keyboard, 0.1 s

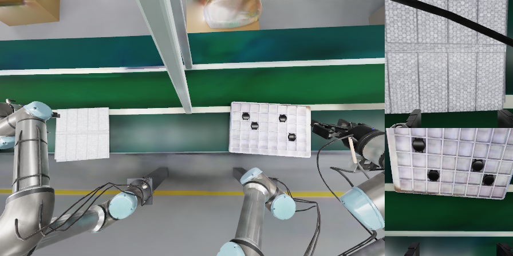R 443 558 73, -1 87 49, -100 -1 -2, 88. L -819 795 144, -10 99 9, -99 -9 -4, 87. Camera 985, -5 99 9, 100 5 0

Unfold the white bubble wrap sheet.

L> a23 f22 s16 k1 l1
